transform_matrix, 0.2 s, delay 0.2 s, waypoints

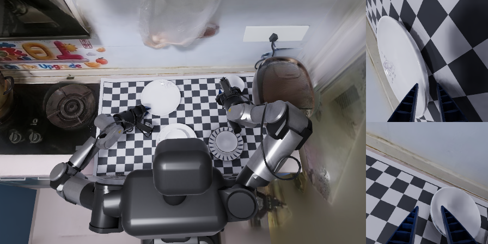R 534 -254 104, 80 12 -59, 33 -91 26, 36. L 467 147 26, 53 -52 -67, -48 47 -74, 28. Camera -46 -37 1206, 35 0 -94, -4 -100 -1
right matrix: 0.507 0.332 0.795 0.534 0.407 -0.906 0.119 -0.254 0.760 0.263 -0.594 0.104; gripper: 0.036
left matrix: -0.700 -0.480 0.528 0.467 -0.714 0.467 -0.521 0.147 0.004 -0.742 -0.670 0.026; gripper: 0.028

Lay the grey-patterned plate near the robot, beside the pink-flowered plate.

right matrix: 0.512 0.335 0.791 0.534 0.404 -0.907 0.122 -0.254 0.758 0.257 -0.599 0.104
left matrix: -0.707 -0.479 0.521 0.469 -0.707 0.475 -0.524 0.146 0.004 -0.738 -0.674 0.025; gripper: 0.000
